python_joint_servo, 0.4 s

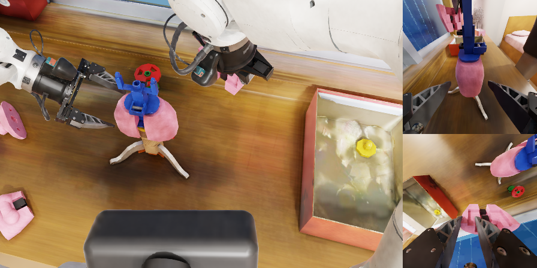R joints 61 -84 -55 -97 46 -2 61, 430 -84 313, 21 -18 -96, 62 78 -1, 29. L joints -15 -45 55 -64 -87 -33 -76, 440 177 182, -16 -85 -50, -98 20 -2, 82. Camera 0 -25 854, 49 2 -87, 2 -100 -1
right.servo_j([1.069, -1.469, -0.953, -1.697, 0.808, -0.031, 1.066])
right.gripper.move(0.029)
left.servo_j([-0.265, -0.793, 0.967, -1.112, -1.526, -0.581, -1.330])
left.gripper.move(0.082)

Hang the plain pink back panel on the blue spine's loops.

right.servo_j([1.035, -1.517, -0.915, -1.641, 0.809, -0.053, 1.068])
right.gripper.move(0.000)
